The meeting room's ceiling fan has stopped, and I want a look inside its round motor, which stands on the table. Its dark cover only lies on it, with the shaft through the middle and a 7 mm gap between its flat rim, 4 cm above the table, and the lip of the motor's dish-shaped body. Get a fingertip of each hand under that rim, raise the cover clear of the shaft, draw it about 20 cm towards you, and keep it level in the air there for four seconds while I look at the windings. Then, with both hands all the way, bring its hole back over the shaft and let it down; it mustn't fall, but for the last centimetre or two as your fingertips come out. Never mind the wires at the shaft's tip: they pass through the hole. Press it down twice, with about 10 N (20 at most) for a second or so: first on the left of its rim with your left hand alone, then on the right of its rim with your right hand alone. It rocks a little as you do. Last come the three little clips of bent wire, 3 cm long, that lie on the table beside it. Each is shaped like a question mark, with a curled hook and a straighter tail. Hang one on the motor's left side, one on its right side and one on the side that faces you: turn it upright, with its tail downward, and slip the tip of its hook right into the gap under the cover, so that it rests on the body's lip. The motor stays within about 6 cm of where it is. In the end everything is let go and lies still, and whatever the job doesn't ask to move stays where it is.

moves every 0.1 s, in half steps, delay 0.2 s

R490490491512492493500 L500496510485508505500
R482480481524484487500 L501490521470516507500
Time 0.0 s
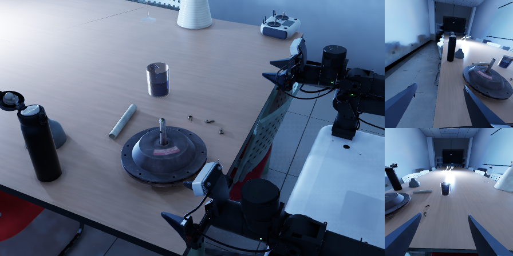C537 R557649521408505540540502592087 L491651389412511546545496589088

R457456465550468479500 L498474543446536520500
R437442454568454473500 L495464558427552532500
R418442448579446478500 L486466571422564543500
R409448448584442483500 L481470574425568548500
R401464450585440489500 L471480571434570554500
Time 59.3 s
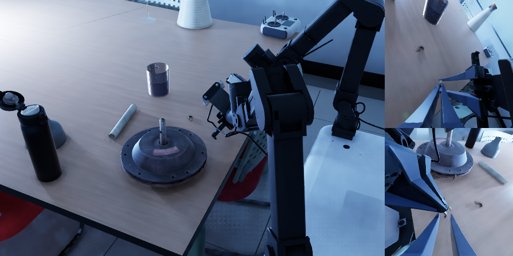C537 R527676496431557455437485576020 L525670494483550585568444547005

R521486509 L501498494
R509494504492508490500 L496486474493504504497
R497500503486516480500 L489472452488508509497
R486504507478526470500 L464456428472524524497
R482508508474534463500 L439454412457538533497
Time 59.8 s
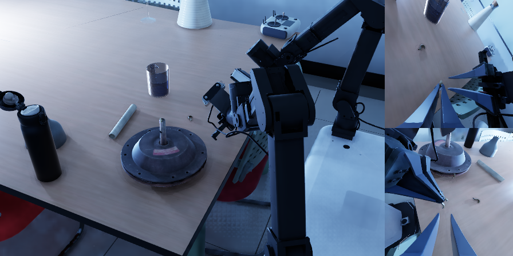C537 R530673498432558455439488578020 L525669491484552584569446547005

R479512510470542454500 L429460401453546532497
R475514511465548449500 L436466397454552528497
R475516511465554447500 L443480394462556520497
R477516511470556446500 L445486395470556514497
R477514511474558447500 L446496399482556506497
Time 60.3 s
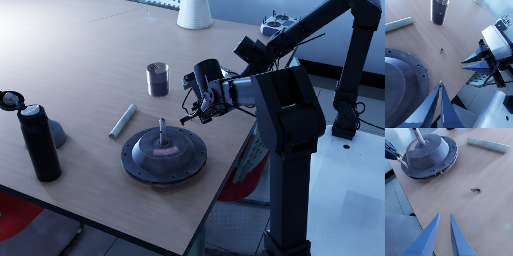C537 R524674500439569460465522591020 L509656472493571570590474535005

R479514511473560448500 L445502401489554504497
R479514511475562449500 L447514403502552500497
R479514511479562450500 L449526404511550496497
R479512511482562453500 L448538406521544497497
R481514512486564454500 L447544410531538499497
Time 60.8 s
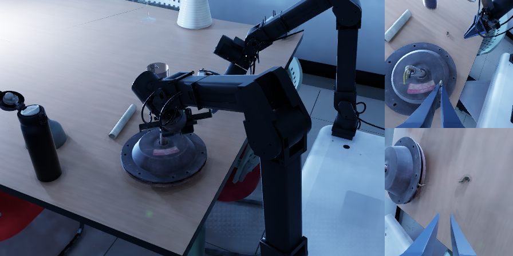C537 R516676502454583468520545587020 L492656449515577562598480502005

R481512512490564456500 L447552412540532503497
R481512512492564457500 L447558412546526507497
R482512514496566458500 L451556421551516512497
R484512515497566458500 L456552432552508516497
R485512513501566461500 L479532475535504510497
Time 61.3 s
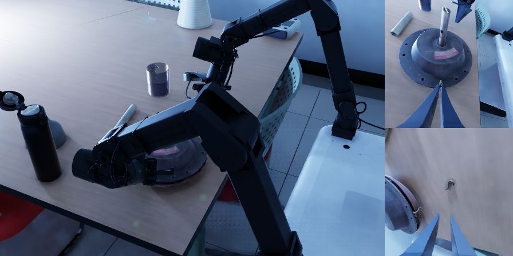C537 R508678503471593478570537561020 L475670426528560575596485476005

R485510513504566464500 L501514513518502504497
R485510513508566465505 L514500530510502500497
R484510515512568466505 L513500524507500496497
R488510516514568468500 L509496514505500495497
R490510516516566469500 L508492510505500495497
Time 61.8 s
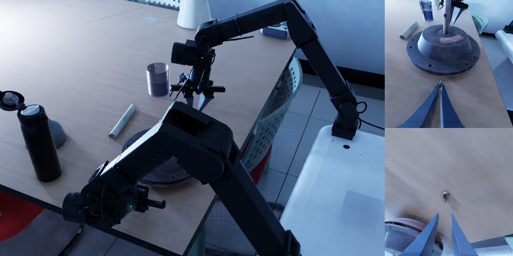C537 R500681505488599490597513518023 L471678423526548584596497472005

R501504515511542478500 L509492506506498493497
R514502509507520487500 L509492504504498493497
R513496507506506493500 L510492502504500493497
R506496508507502497500 L508490500503500495497
R508496510505502497500 L508490500503500495497
